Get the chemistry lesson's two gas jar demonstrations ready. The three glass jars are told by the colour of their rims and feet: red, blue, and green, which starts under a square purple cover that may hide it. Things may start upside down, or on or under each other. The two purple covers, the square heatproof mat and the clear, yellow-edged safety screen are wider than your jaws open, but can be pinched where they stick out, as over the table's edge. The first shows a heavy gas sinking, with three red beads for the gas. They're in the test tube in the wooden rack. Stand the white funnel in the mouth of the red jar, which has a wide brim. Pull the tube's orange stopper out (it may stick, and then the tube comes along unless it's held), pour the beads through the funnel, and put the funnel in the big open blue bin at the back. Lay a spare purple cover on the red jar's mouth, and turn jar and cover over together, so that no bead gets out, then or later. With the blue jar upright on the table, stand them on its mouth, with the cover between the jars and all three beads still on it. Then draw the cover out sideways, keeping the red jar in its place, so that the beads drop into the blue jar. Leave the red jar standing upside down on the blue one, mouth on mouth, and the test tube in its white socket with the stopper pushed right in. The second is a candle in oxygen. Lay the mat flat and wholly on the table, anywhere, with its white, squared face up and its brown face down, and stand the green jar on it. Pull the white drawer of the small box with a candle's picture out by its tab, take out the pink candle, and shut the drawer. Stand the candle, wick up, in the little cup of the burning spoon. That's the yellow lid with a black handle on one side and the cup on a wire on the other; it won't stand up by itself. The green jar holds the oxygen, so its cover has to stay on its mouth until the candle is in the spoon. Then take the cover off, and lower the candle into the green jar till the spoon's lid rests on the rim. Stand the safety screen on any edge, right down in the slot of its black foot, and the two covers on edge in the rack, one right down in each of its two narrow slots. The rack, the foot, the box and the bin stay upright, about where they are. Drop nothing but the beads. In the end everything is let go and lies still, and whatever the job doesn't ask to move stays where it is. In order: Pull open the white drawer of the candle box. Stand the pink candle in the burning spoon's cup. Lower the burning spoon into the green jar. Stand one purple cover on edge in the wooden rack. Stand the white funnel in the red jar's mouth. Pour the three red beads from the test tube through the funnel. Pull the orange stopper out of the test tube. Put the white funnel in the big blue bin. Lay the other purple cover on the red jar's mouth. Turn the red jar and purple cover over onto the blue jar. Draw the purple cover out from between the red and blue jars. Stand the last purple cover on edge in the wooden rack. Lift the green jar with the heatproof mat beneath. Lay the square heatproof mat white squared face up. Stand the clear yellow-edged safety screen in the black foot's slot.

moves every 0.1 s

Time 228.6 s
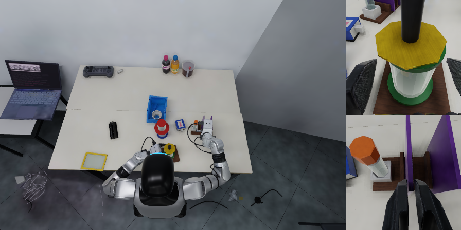C562 R554761364504571570600500493015e564734293 L501768331588535533536499407078e430751283

R500501500500500500514 L510509503499500501460
L504505501499500501460
L500502500499501501460
L501500500500501500460
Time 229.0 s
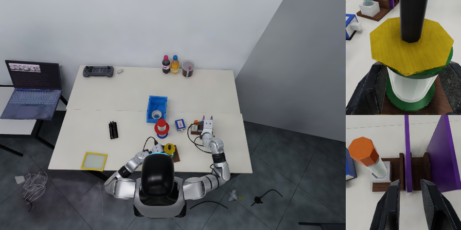C562 R555761364505571570600500493023e564734293 L503770332587536533536499407052e432752284

L501500500500500500460
L500500500500500500460
R499495494
R499490490
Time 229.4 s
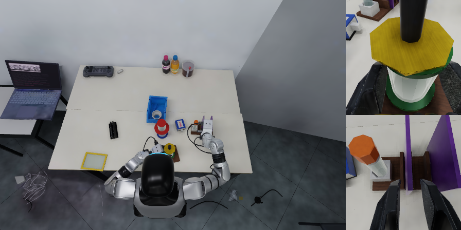C562 R554761363505571570600500493023e564734293 L503770332587536533536499407052e432752284

R498486488
R499486491
R499489492
R500491493
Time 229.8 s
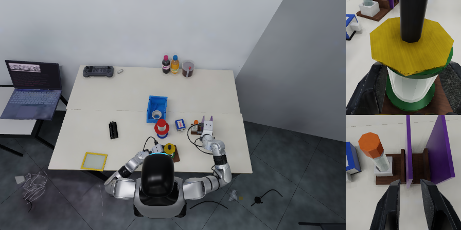C562 R554757360504571570600500493023e565733291 L503770332587536533536499407052e432752284

R501491493
R501491493
R500491493e499502500
R500492494e499503501
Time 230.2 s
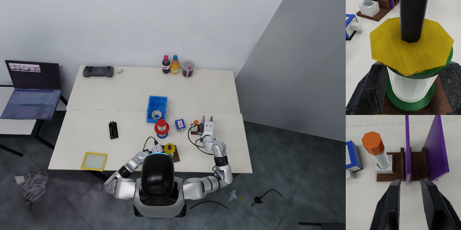C562 R554755358505571570600500493023e566733290 L503770332587536533536499407052e432752284

R500495496
R501496498
hold
hold
